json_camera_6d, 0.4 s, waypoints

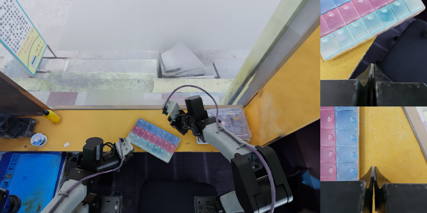R 60 86 836, -61 3 79, 47 -79 39, 0. L -125 210 790, 73 -13 67, 52 74 -42, 0. Camera 844, -1 -44 -90
{"right": {"position": [0.060, 0.086, 0.836], "rotation": [-0.633, -0.613, -0.473, 0.471, -0.790, 0.393], "gripper": 0.000}, "left": {"position": [-0.125, 0.210, 0.790], "rotation": [0.442, -0.657, -0.610, 0.519, 0.742, -0.423], "gripper": 0.000}}

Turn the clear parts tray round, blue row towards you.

{"right": {"position": [0.050, 0.087, 0.835], "rotation": [-0.626, -0.588, -0.513, 0.425, -0.808, 0.407], "gripper": 0.000}, "left": {"position": [-0.120, 0.198, 0.782], "rotation": [0.424, -0.617, -0.663, 0.491, 0.772, -0.405], "gripper": 0.000}}
